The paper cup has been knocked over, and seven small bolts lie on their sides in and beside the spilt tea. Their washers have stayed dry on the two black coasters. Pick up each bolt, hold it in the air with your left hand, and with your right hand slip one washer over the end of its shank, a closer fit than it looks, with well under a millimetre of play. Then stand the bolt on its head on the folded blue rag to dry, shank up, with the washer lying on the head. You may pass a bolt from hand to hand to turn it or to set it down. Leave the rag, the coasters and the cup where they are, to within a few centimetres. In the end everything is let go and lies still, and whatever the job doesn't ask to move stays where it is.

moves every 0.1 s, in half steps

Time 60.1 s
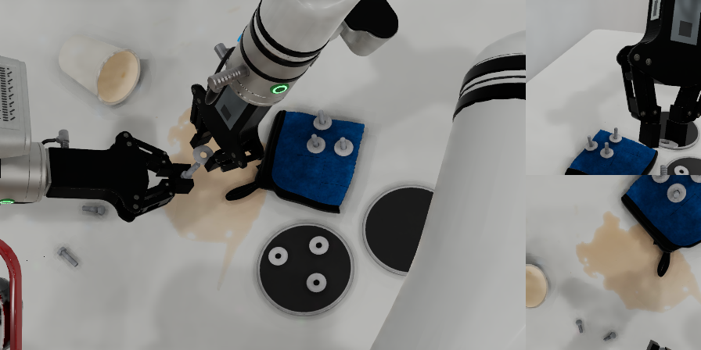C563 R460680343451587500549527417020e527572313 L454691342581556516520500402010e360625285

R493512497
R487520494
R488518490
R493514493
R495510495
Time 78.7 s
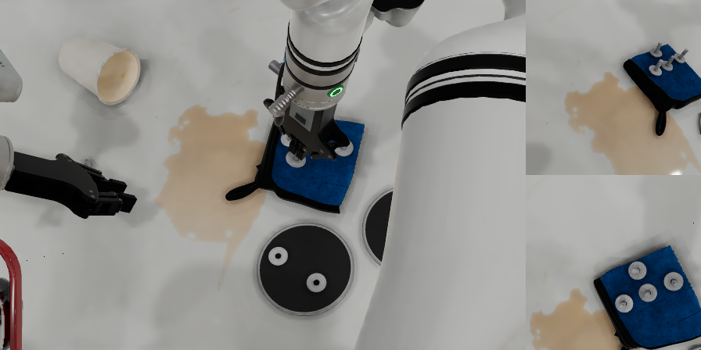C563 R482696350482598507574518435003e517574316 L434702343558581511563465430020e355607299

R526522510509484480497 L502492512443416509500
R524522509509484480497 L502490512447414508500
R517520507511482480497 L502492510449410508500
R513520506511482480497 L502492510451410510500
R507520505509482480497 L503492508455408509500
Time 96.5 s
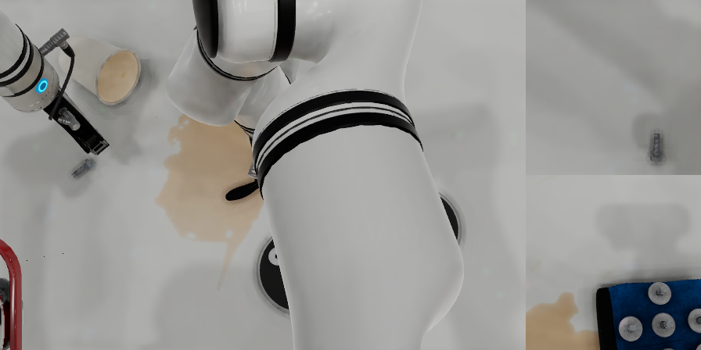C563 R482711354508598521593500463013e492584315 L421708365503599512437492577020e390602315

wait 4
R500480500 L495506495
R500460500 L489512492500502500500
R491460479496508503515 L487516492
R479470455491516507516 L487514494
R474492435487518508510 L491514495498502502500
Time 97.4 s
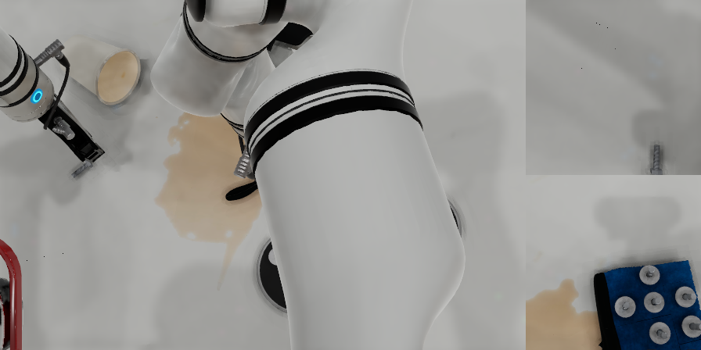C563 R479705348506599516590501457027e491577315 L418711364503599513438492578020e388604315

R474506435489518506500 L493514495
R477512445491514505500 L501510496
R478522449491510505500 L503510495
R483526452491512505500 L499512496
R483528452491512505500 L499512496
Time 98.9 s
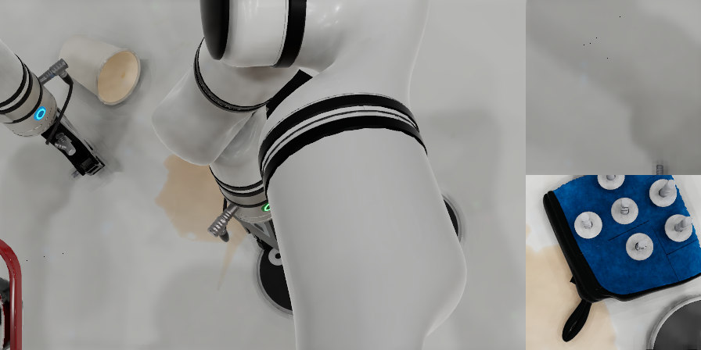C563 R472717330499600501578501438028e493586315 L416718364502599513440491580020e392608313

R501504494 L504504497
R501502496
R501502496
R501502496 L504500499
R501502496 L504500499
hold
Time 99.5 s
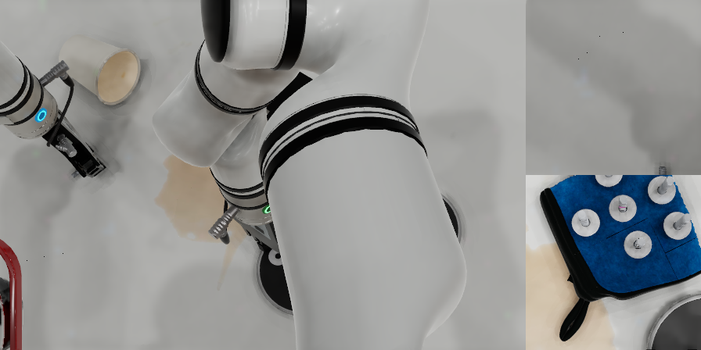C563 R472717330499600500578501438028e493587315 L417718363503599512440492580020e392608313

hold
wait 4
R500502500 L500502500
R500504500 L500504500
R500504500500500500486 L500504500500500500480
R500502498500500500486 L500504498500500500480
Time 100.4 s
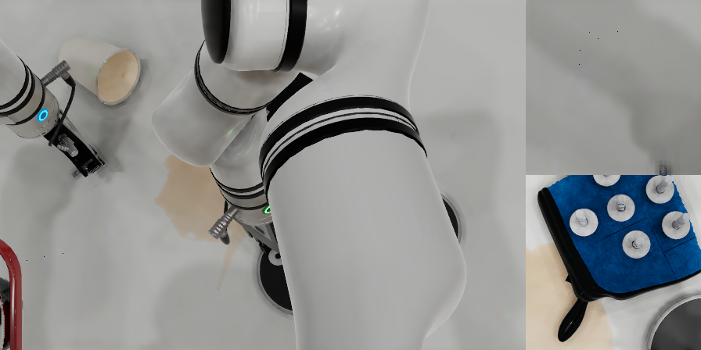C563 R473717330500600500578500438023e492587315 L417719364503599512440492580010e393608313

R498498500500500500489 L500502498500500500491
R497496505502500500494 L498500498500500500491
R497496505502500500494 L494502499498500502491
R498498502500498502494 L494502501
R498500500500498502504 L502500498
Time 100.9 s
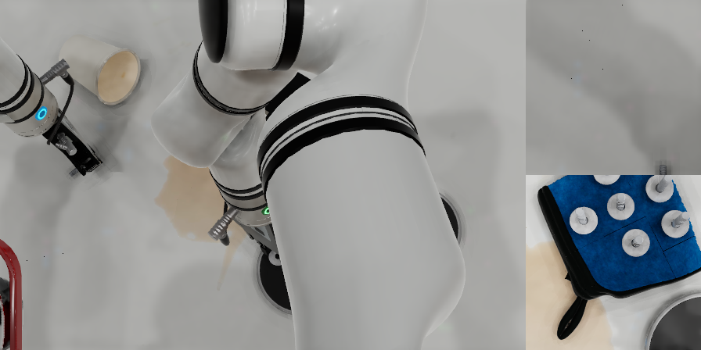C563 R472717329500600500578500438020e492586315 L416719364502599512440491580010e394608313

L505500495
L505500495
R498498502
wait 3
R497472505499504506500 L519468489500494490491
R495444507498506510500 L541434476501488482491
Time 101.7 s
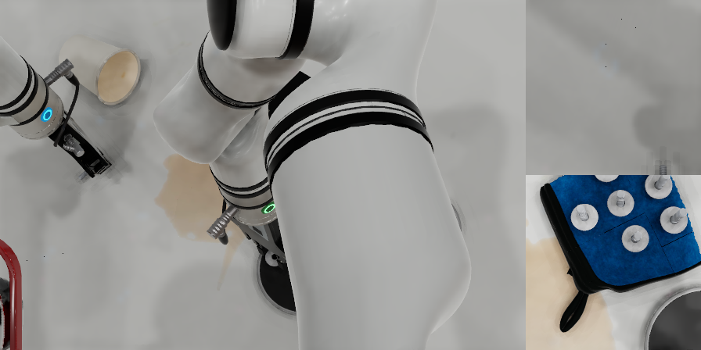C563 R472714329497600499578502437020e494584316 L422715361507599512437495577010e389607313

R499434518500508510500 L542434473501490482491
R499440520500508510500 L537452476502490486491
R499446518500508510500 L548462470502490484491
R502466512499508506500 L533476481502496490491
R502470510499506506500 L534478483500496490491
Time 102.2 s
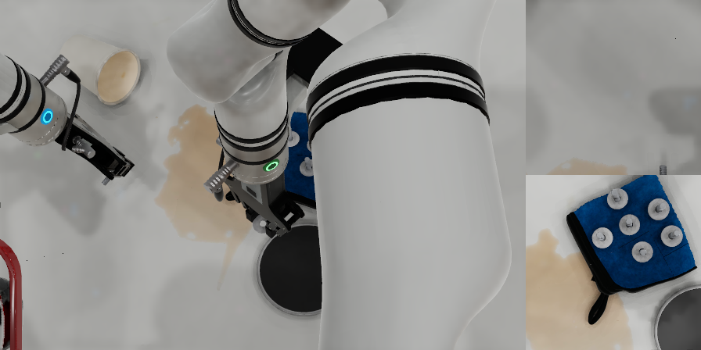C563 R470701333488599499574508433020e503574317 L432704355518597513431503572010e376602314

R497464509497506509500 L549474474500492486491
R498458514497508509500 L564468466499492482491
R502474510499506506500 L537480478500496488491
R501478508499506506500 L537480480500496488491
R497474507497506509500 L548474472498492486491
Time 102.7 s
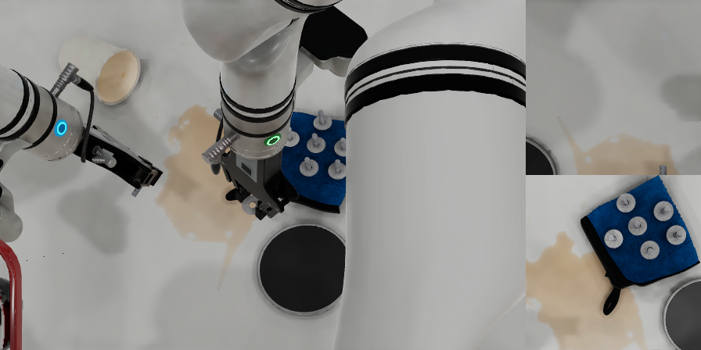C563 R469693335481598499571513431020e510570316 L443699348528595514426512567010e373601313

R496468513498508510500 L565466464497492482491
R501480508499506506500 L539478480500494488491
R501476508497508509500 L530476485500494486491e486492498
R493466509496510513500 L530466483497490480491e475492494
R497464517496512515500 L524474488479454471491
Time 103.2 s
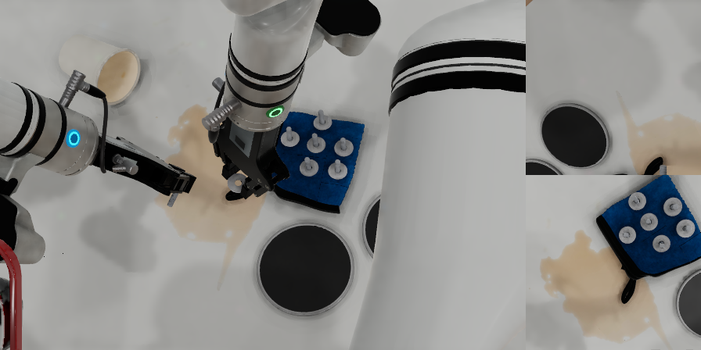C563 R466686338472596498565518426020e517568315 L453691343541590515422527556010e370602311

R497468517496512515500 L508492497460418466491
R496472515496512515500 L497502496450408463491
R496474513496512515500 L501502494446410462491
R496478511496512515500 L503502493442412462491e472534460
R495482509497512517500 L503502493440414463491e476530461
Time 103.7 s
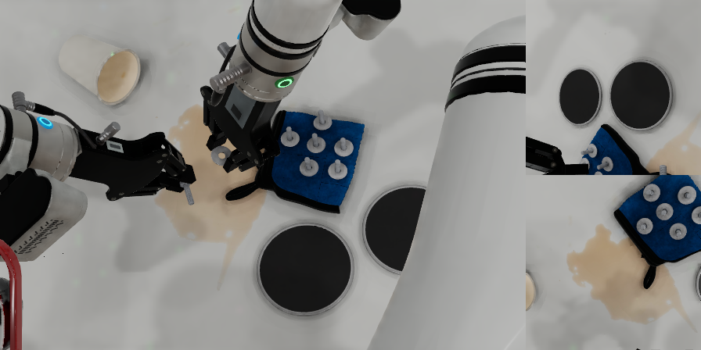C563 R464678342458591499556525421020e526568313 L453691342557581515426558466010e361611301

R493488507496510515500 L504498497438416463491
R493492507496510513500 L502500498434418464491
R490498503497506509500 L503502495429420462491
R492506501 L506500497429424462491
R494506499 L505500495458456478491
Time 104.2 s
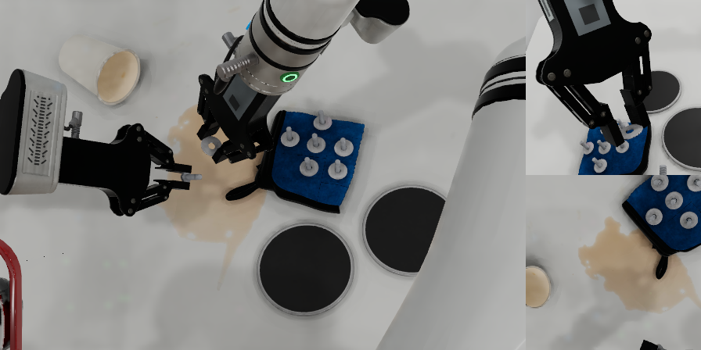C563 R462677343452588500550528418020e529571312 L453691342570570516489532406010e358619291

R491506497 L505500495469472484491
R490510498 L506496499463466481491
R489512496 L502498500456460478491
R491512495 L504498497463468481491
R495508497 L504498497480482491491e497500496
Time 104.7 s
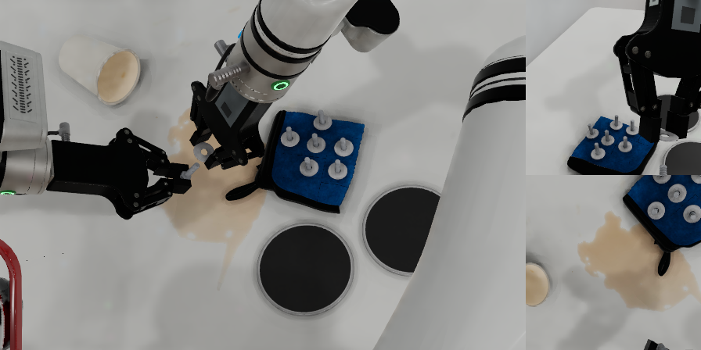C563 R460679343451587500550528418020e528573313 L453691342575564515519501402010e359622288

R498504498 L506498499495496497491
L502496502
L503494506
L504494501
L504494501
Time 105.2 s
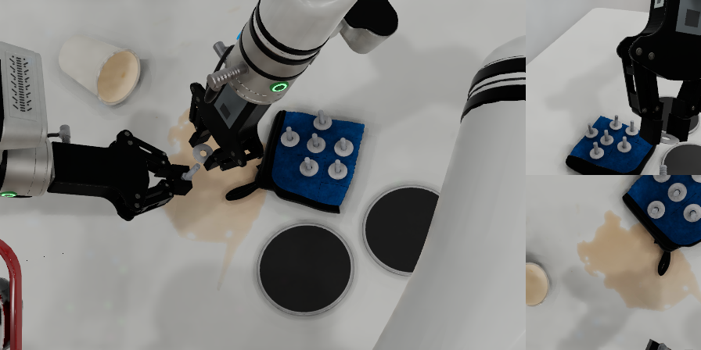C563 R459679343451587500550528418020e528573313 L454691342576564515520500402010e358622288

L502496502
hold
hold
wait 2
R493512497
R489522494
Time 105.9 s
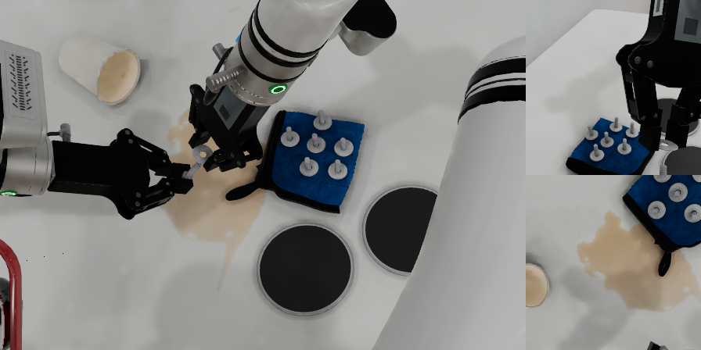C563 R459681343452587500550528418020e527573313 L454691342576564515520500402010e358621288

R489524492
R493516493
R493512497
R494506503
R497504507
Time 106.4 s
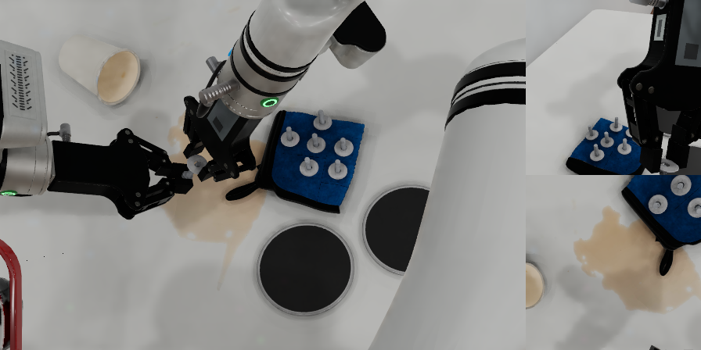C563 R457684343452588500550528418020e526576314 L454691342576564515520500402010e358621288

R500504502
R503506493
R501504496
R499502504
R498502500
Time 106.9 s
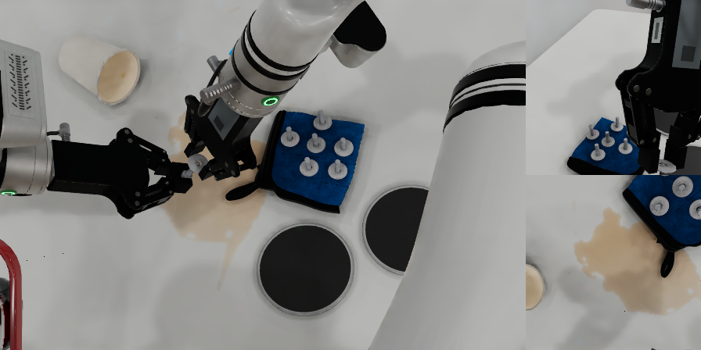C563 R457684343452587500550528418020e525577314 L454691342576564515520500402010e358621288

R497504496
R499502496
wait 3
R496504499
R491508497
R491508497500500500514
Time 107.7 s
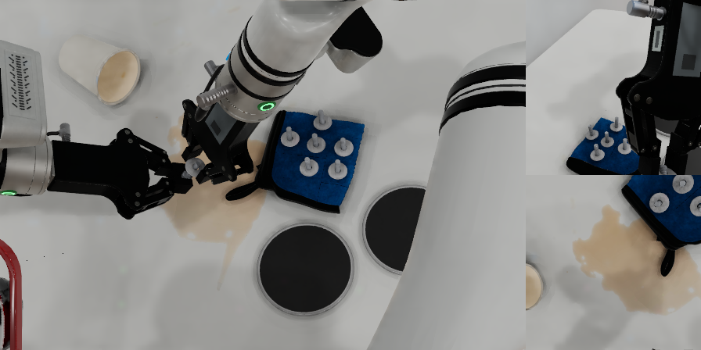C563 R456686342452587500549528418020e525578314 L454691342576564515520500402010e358621288

R494506499
hold
R500500500500500500493
R500500500500500500467
R500500502500500500469
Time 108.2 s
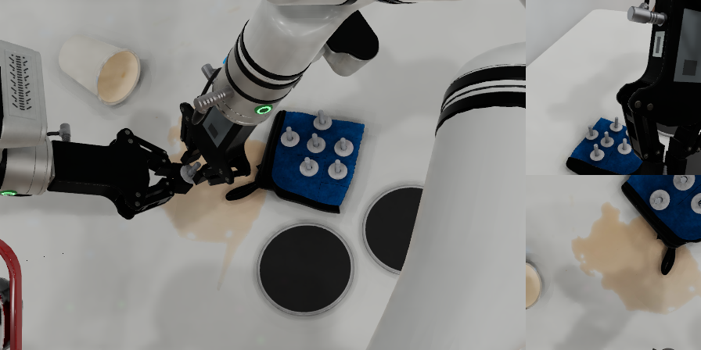C563 R455686342451587500550527418016e524578314 L454691342576564515520500402010e358621288

R500500502500500500484
hold
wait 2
L500500500500500500514
L500500500500500500511
L498498498500500500509
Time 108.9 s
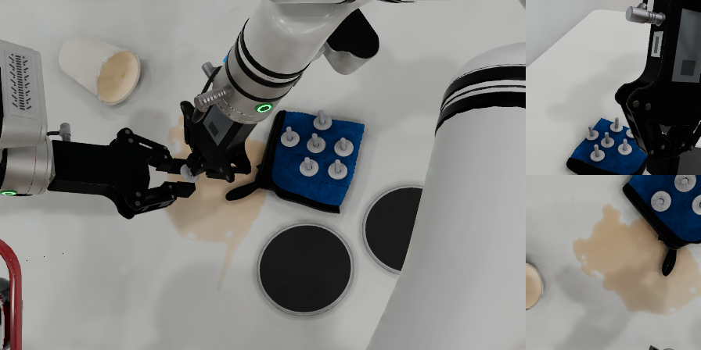C563 R455686343452587500550528418003e524578315 L454690342576563515520500402020e358621288

L496498499
R517502507505492491497 L484492498
R535504519509482482497 L473486496
R544514534514476476497 L461480498
R544526538516476473497 L453480495
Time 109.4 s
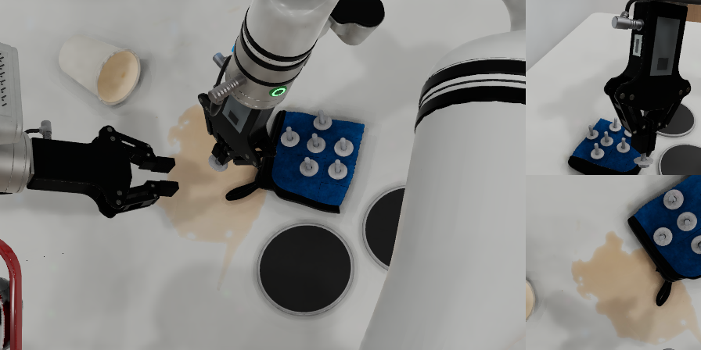C563 R463689347464593501562526426003e520576315 L449687341576563515519500402020e355619287

R537532533514476474497 L453482497
R531532528514474476497 L455486497
R524532523514474476497 L461486498
R519532521514474476497 L463488498
R511530521514474476497 L467490497
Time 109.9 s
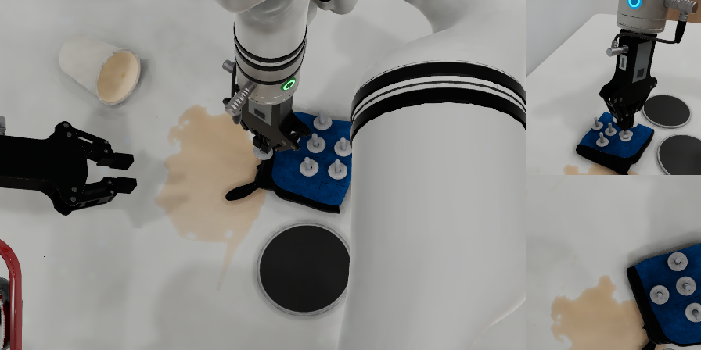C563 R472697354485599508582517445003e508578317 L440682340576563515519500402020e349616284

R511528517514474476497 L469492497
R504526512514474476497 L473492498
R502524510514474476497 L475494498
R497524505515474477497 L478494499
R494522503513476478497 L479496497
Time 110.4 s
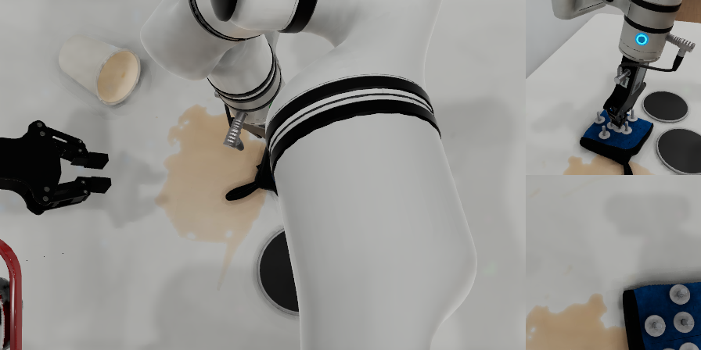C563 R476704356504598519593503464003e494581316 L435680340576563515520500402020e346614282

R491520497506484487497 L482496499
R490518500501494496497 L484496498
R498514500 L488496500
R500514498 L490498500
R500516498 L488498498
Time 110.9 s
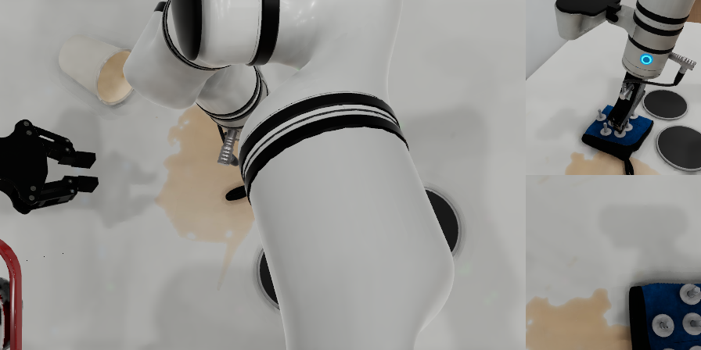C563 R474708356507597521595500469003e489584315 L432679340576563515520500402020e345613281

R502512500 L490498500
R502510498 L490498500
R502510498 L490498500
R502506498500500500514 L490500500
R500504500500500500511 L494502499
